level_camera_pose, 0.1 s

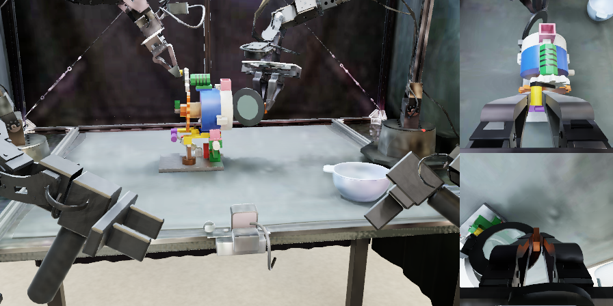R 90 215 1110, -18 94 -28, 84 1 -54, 8. L -130 139 1096, 57 82 6, 10 0 -99, 9. Camera 369, 0 30 95, 100 0 0
R522554528482594472584501446008 L468535524557582506510500401009

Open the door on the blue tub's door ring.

R523554532487594469592499461000 L468535524557582506510500401000
